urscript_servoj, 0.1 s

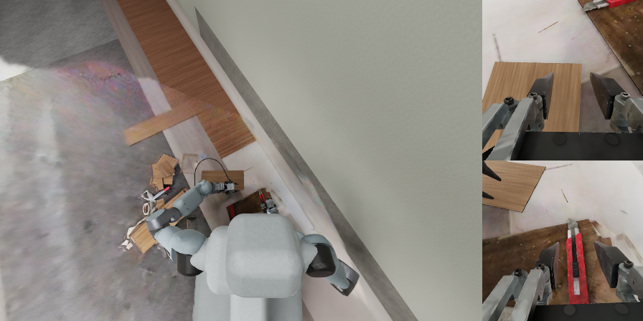R joints -86 56 -11 99 27 -8 23, 291 -115 85, 68 23 -70, 32 -95 1, 41. L joints 43 -50 33 -70 -8 -7 32, 378 70 55, 18 -69 -70, -98 -12 -13, 41. Camera 67 48 1481, 34 0 -94, 1 -100 0
servoj([-1.5064, 0.9841, -0.1862, 1.7311, 0.4673, -0.1459, 0.4064]) # right
rq_move(153) # right
servoj([0.7470, -0.8770, 0.5795, -1.2239, -0.1434, -0.1193, 0.5528]) # left
rq_move(151) # left

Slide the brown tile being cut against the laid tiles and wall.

rq_move(152) # right
servoj([0.7276, -0.9527, 0.6053, -1.0987, -0.1140, -0.1759, 0.5505]) # left
rq_move(154) # left
